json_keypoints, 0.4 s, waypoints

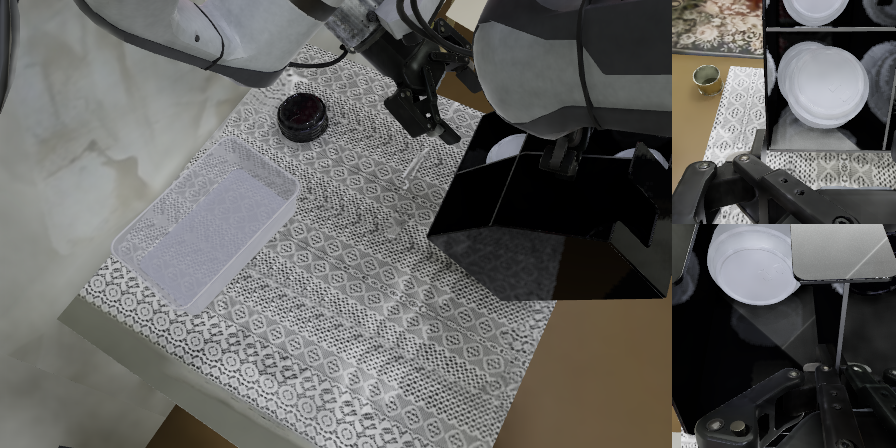R 427 -169 198, -7 -18 -98, -94 34 1, 4. L 518 -65 164, -24 -73 -64, -95 30 2, 88. Camera 72 -9 713, 45 14 -88, 15 -99 -8
{"right": {"points": [435.6, -147.2, 315.8, 438.0, -173.2, 198.1, 415.5, -165.0, 198.2]}, "left": {"points": [547.0, 21.9, 241.5, 466.8, -48.9, 165.1, 569.3, -81.4, 163.2]}}

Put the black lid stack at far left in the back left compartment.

{"right": {"points": [435.8, -147.5, 315.8, 436.3, -172.9, 198.1, 417.5, -166.0, 198.2]}, "left": {"points": [586.2, 126.6, 247.2, 519.4, 98.9, 137.3, 621.5, 64.8, 136.5]}}
